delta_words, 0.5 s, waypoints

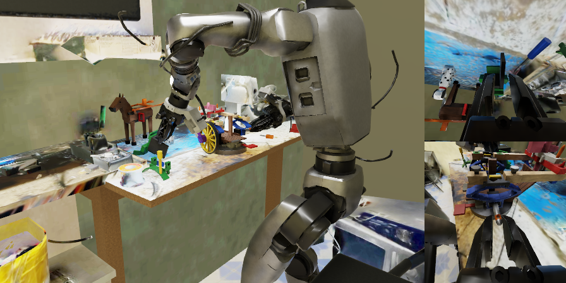R 114 255 973, -83 37 -41, -44 0 90, 13. L -126 248 850, -40 90 16, -36 1 -93, 20. Camera 302, 0 29 96, 100 0 0

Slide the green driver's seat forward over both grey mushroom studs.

R right 0 tipaway 0 L left 7 down 22 away 1 tipaway 0
